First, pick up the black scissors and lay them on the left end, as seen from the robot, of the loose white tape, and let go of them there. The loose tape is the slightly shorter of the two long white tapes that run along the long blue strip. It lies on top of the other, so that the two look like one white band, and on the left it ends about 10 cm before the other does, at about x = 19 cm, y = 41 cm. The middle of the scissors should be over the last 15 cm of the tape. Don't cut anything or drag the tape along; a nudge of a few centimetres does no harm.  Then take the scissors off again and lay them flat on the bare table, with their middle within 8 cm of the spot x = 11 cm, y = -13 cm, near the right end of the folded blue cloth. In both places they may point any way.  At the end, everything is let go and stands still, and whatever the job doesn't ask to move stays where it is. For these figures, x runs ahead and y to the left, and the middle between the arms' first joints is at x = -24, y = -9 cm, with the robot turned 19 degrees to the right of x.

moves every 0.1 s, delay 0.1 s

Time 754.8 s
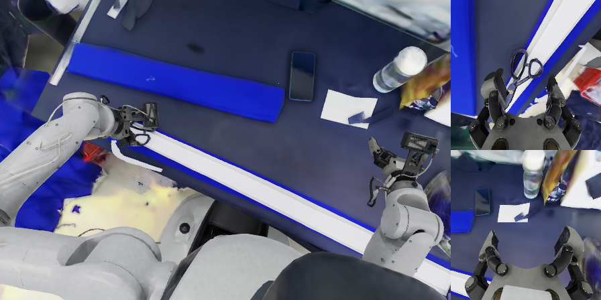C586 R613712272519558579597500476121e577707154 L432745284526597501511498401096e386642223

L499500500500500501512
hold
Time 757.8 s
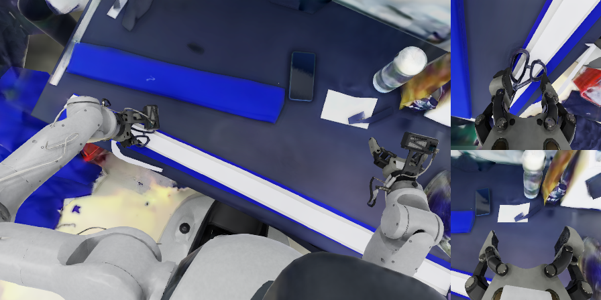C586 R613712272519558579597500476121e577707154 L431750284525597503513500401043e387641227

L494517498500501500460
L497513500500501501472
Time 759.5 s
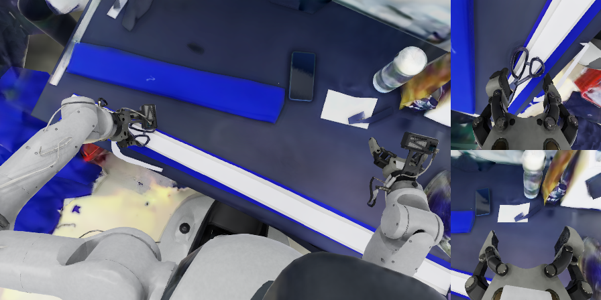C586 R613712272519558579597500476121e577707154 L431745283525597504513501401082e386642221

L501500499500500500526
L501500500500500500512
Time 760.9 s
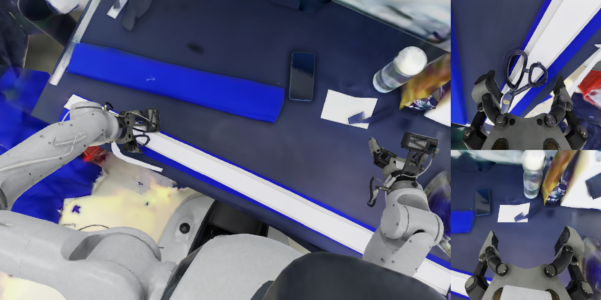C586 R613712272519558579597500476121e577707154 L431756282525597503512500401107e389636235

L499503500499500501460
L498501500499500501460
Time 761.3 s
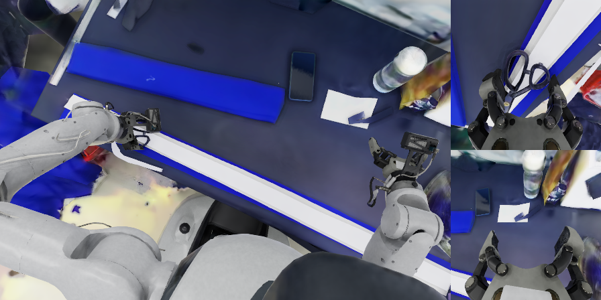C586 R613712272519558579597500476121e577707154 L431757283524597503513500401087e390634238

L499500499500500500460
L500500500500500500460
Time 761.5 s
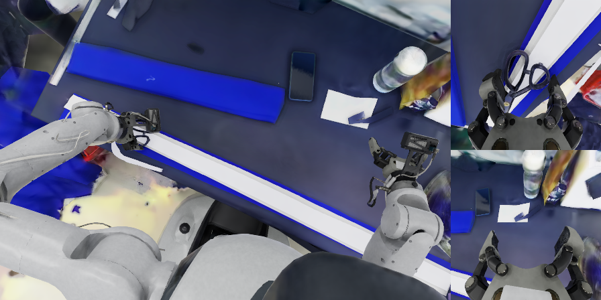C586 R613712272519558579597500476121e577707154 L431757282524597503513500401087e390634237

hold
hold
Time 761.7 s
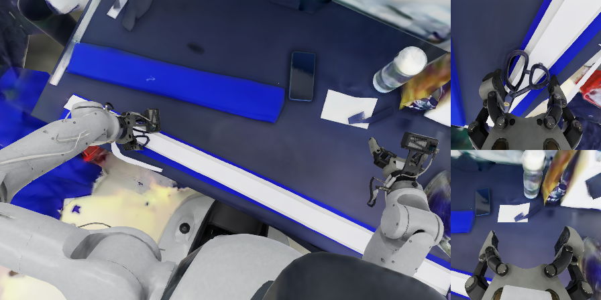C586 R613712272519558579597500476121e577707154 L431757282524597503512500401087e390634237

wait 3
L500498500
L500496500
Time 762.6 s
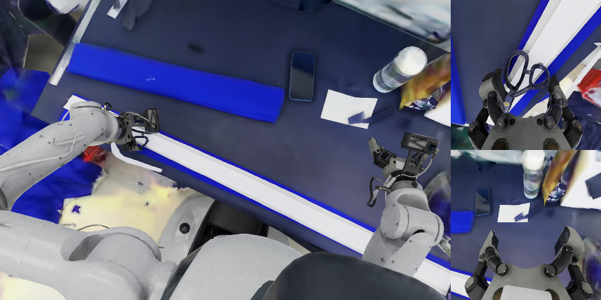C586 R613712272519558579597500476121e577707154 L431755282524597502513499401087e388637232

L501498502
hold
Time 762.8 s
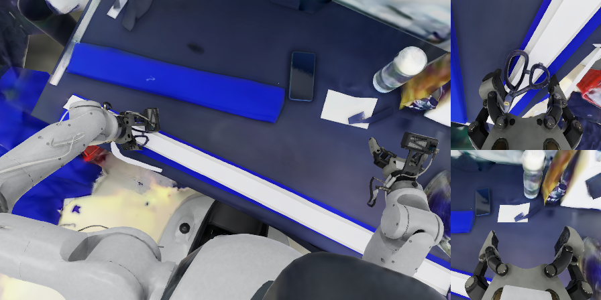C586 R613712272519558579597500476121e577707154 L431754282524597503513500401080e388638231

L500500500500501500460
L500500500500501500460
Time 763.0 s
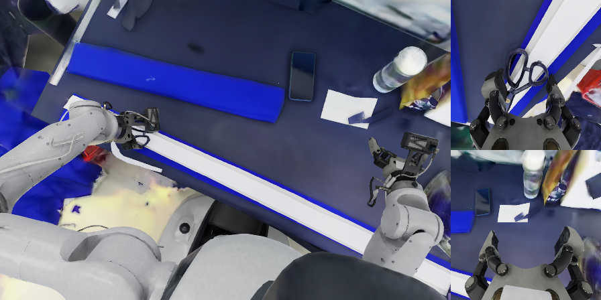C586 R613712272519558579597500476121e577707154 L431754282524597503512500401080e388638232

L500500500500500500510
L500500500500500500510
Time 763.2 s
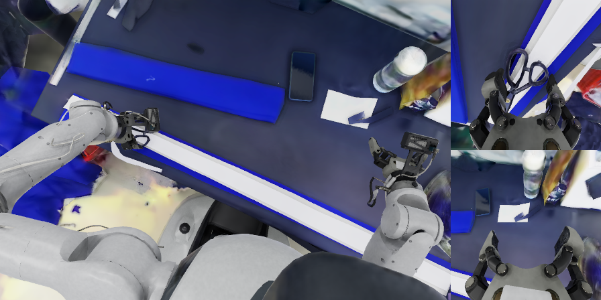C586 R613712272519558579597500476121e577707154 L431754282524597503512500401084e388637232

L500500500500500500509
hold
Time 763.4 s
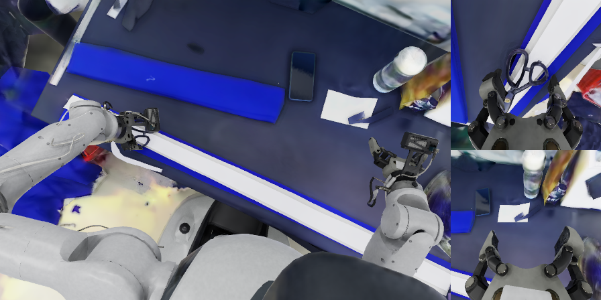C586 R613712272519558579597500476121e577707154 L431754282524597503512500401089e388637232

hold
hold
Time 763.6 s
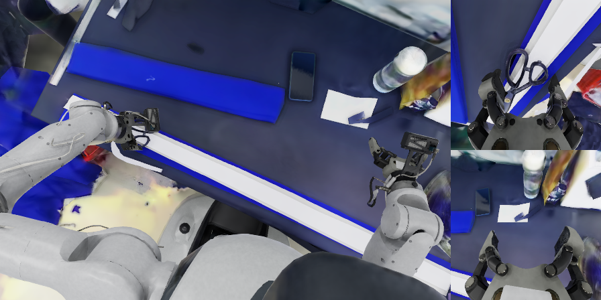C586 R613712272519558579597500476121e577707154 L431754282524597503512500401089e388638231

hold
L500494501
L500488502
L501487508501501500482
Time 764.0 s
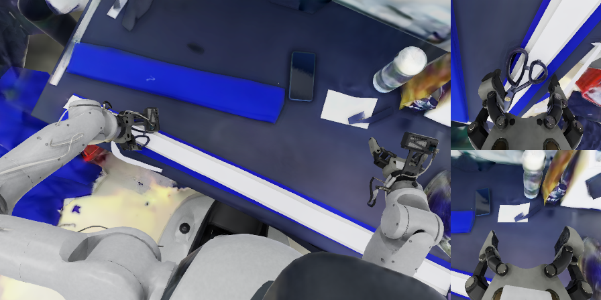C586 R613712272519558579597500476121e577707154 L431752282524597502512499401089e387638229

L500489513501502500482
L500494516500503500460
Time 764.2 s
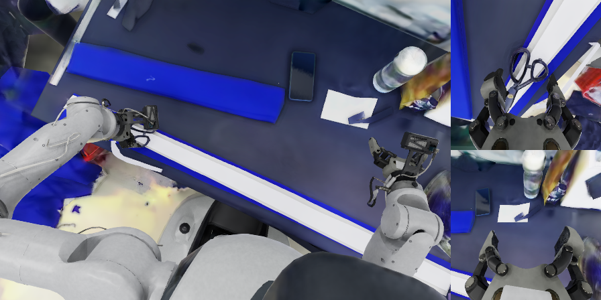C586 R613712272519558579597500476121e577707154 L431750285524597502510500401073e387638230

L499499519500504500463
L498502517500504500460
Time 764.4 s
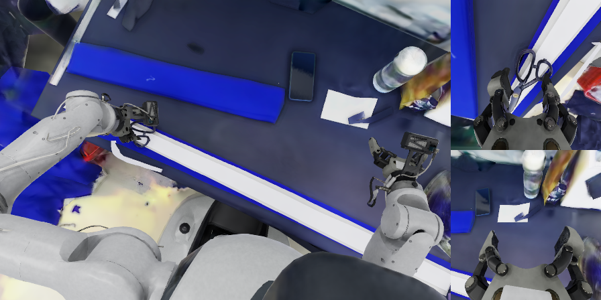C586 R613712272519558579597500476121e577707154 L431749289525597502508500400043e389636235

L497503514500503501471
L497503507500501501484
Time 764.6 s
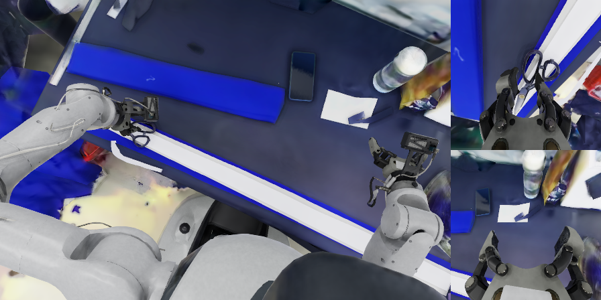C586 R613712272519558579597500476121e577707154 L431749292525597502506500400020e391633240

L497502500500500501495
L498501498
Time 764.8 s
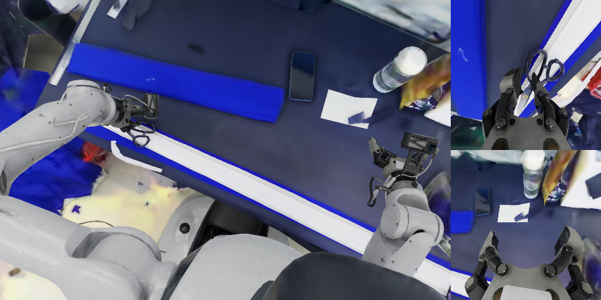C586 R613712272519558579597500476121e577707154 L431750293524597502506500400015e392632242

hold
hold
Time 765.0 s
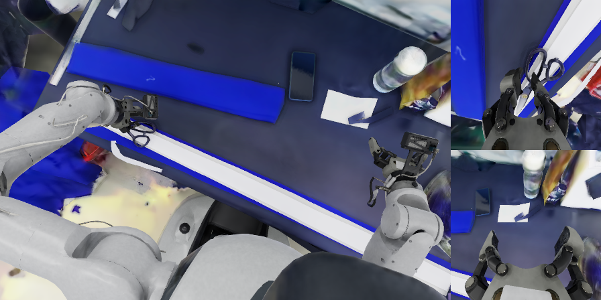C586 R613712272519558579597500476121e577707154 L431750292524597502506500400015e392632241

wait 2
L500506500
L500511500
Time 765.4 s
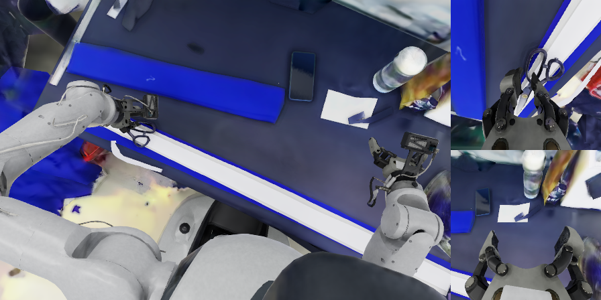C586 R613712272519558579597500476121e577707154 L431750293525597503506501400015e393631243

L498512498
L498512498
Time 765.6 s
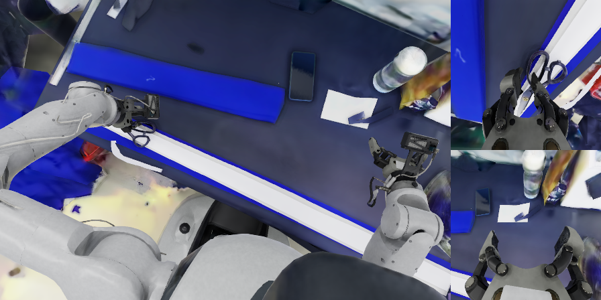C586 R613712272519558579597500476121e577707154 L431753293525597502506501400015e395630247

L498509499
L498507499
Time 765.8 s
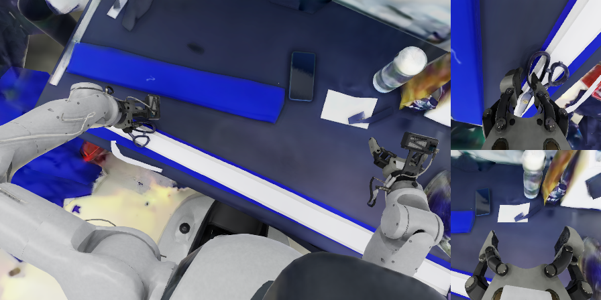C586 R613712272519558579597500476121e577707154 L431755293524597502505500400015e396629249

L499504500499500500484
L500501500499500500484
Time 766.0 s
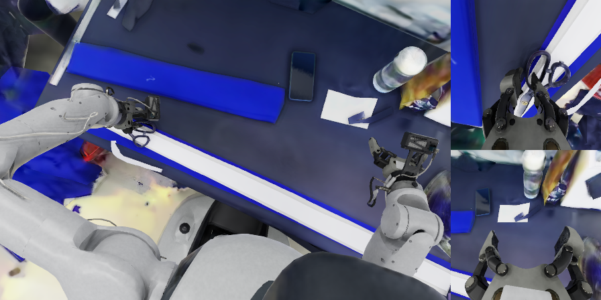C586 R613712272519558579597500476121e577707154 L431756292524597501505500400007e397629250

L500500501500500500493
L500500501500500500493
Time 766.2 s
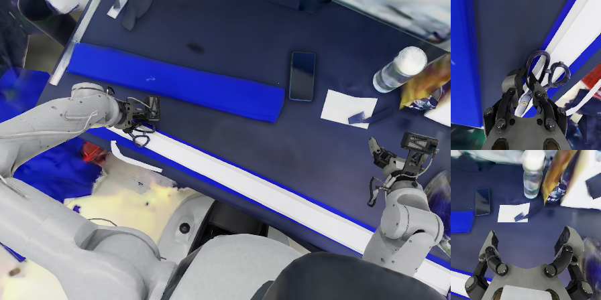C586 R613712272519558579597500476121e577707154 L431756292524597501505500400007e397629251

L500500501500500500493
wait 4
L500499500
L500498500
L500495500
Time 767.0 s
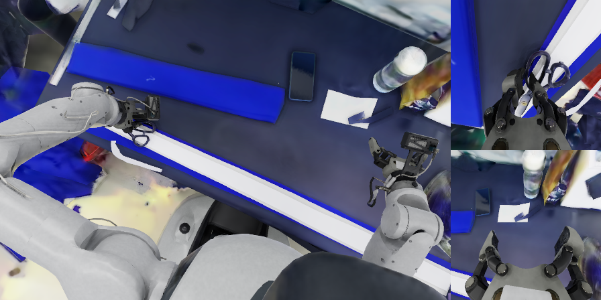C586 R613712272519558579597500476121e577707154 L431755293524597501506500400007e397629250

L501492499
L501492500
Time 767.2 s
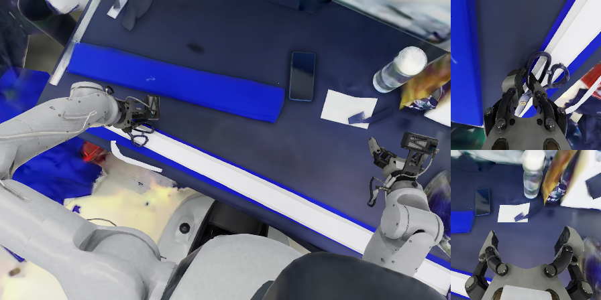C586 R613712272519558579597500476121e577707154 L430754292524597501505499400007e396629249

L501492501
L501495500
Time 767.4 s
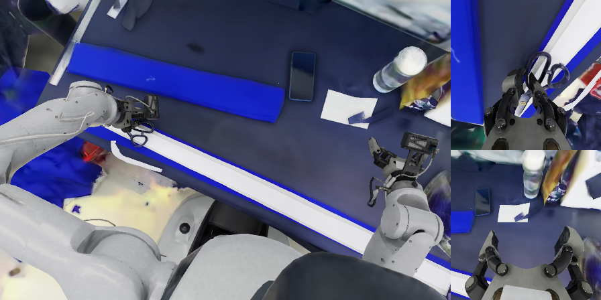C586 R613712272519558579597500476121e577707154 L430752293524597501505499400007e395630247

L501498500
hold
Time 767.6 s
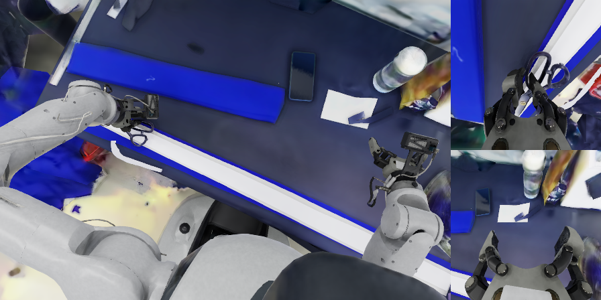C586 R613712272519558579597500476121e577707154 L431752293524597501506500400007e394630246

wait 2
L505499498
L510497498
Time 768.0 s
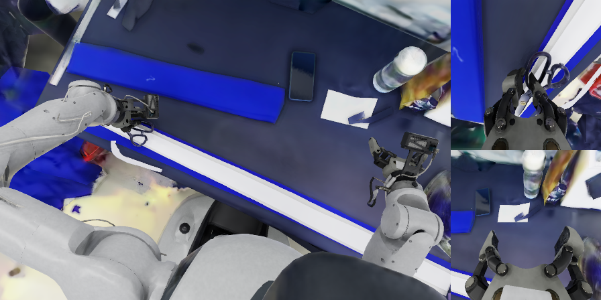C586 R613712272519558579597500476121e577707154 L431752292524597501505500400007e394630246

L519494497
L526493497
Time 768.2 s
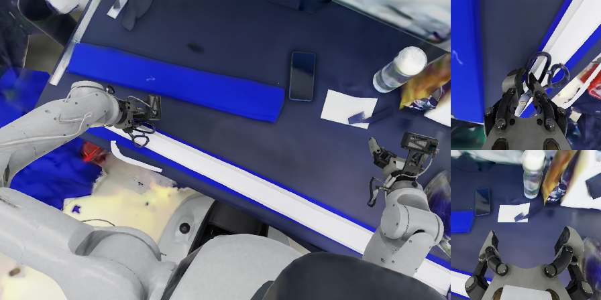C586 R613712272519558579597500476121e577707154 L434751292524597501506499400007e394630246

L536493496
L542494494
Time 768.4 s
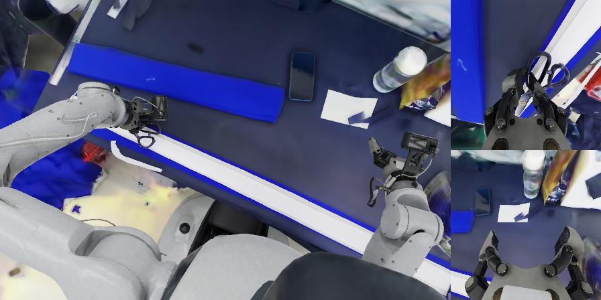C586 R613712272519558579597500476121e577707154 L441750291524597502507500400007e396629248

L548497491
L550499490
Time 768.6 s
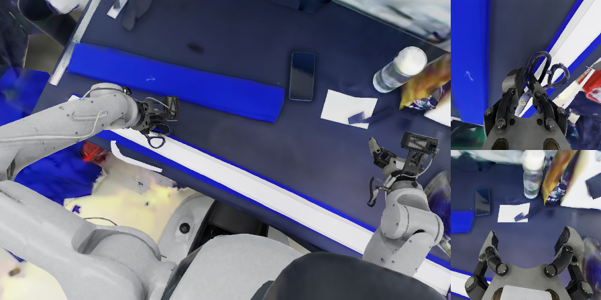C586 R613712272519558579597500476121e577707154 L450749290524597502507500400007e399627253

L551500489
L551501489
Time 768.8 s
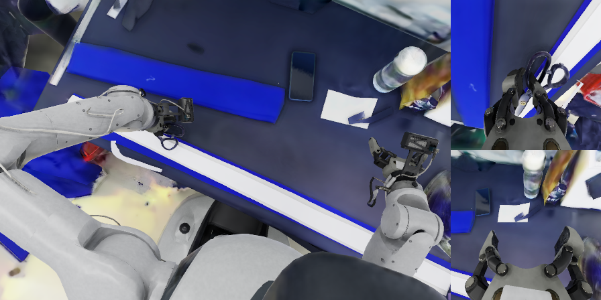C586 R613712272519558579597500476121e577707154 L460749289524597502507500400007e405625259

L551501488
L551501488
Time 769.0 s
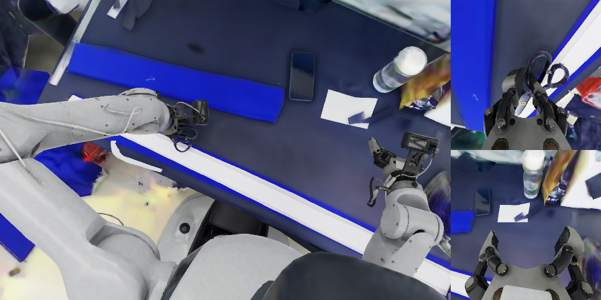C586 R613712272519558579597500476121e577707154 L471749287524597502507500400007e411625265

L551501488
L551501489
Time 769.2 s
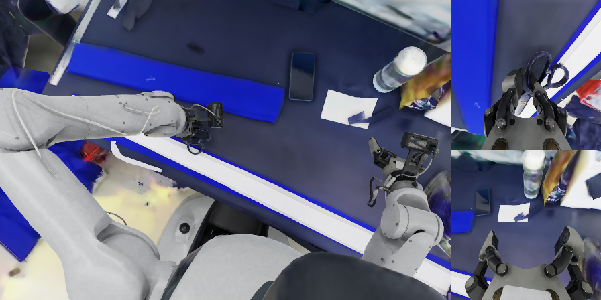C586 R613712272519558579597500476121e577707154 L481749285524597502507500400007e418626270

L552500489e545500523
L551500490e548499521
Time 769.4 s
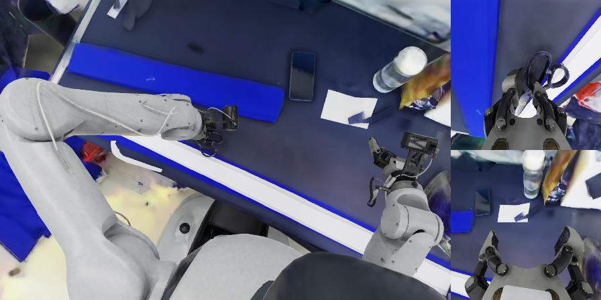C586 R613712272519558579597500476121e577707154 L491749282524597501507499400007e427626275

L551500491
L551500491
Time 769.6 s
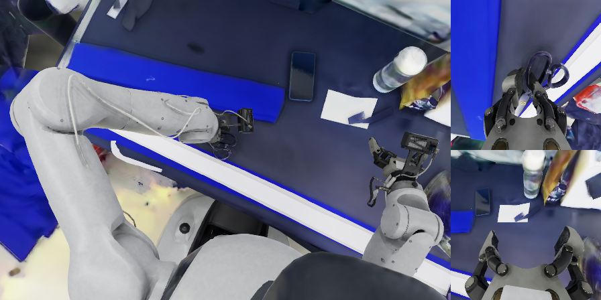C586 R613712272519558579597500476121e577707154 L502749281524597501506500400007e436627278

L552500490
L552501491e550502508
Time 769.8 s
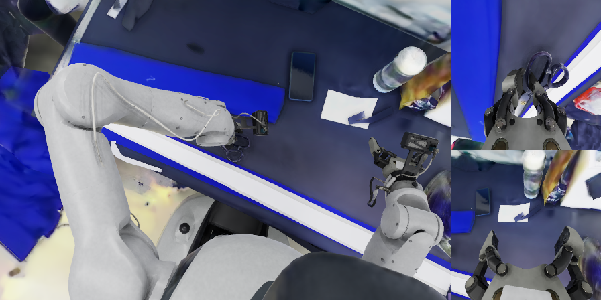C586 R613712272519558579597500476121e577707154 L512749279524597501506500400007e445628280

L552501491e552500505
L550500492
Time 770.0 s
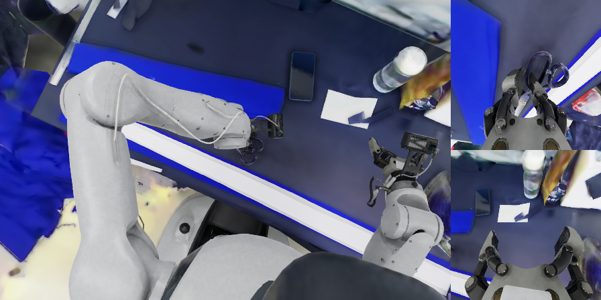C586 R613712272519558579597500476121e577707154 L522749277524597501506499400007e454629281

L548502493
L546505492
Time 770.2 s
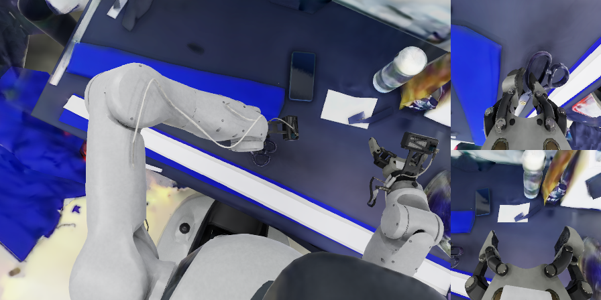C586 R613712272519558579597500476121e577707154 L532750275524597501506500400007e463631281

L536508494e541503493
L527510494e537499492
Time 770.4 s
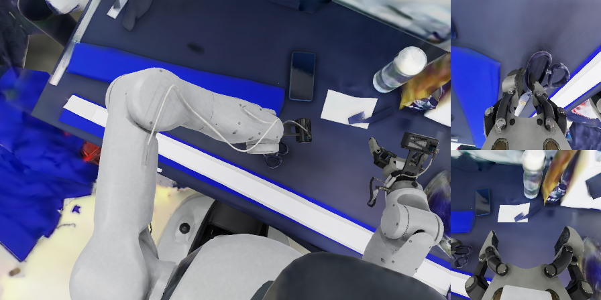C586 R613712272519558579597500476121e577707154 L541751273525597500506499400007e471632280

L513511499
L507512500
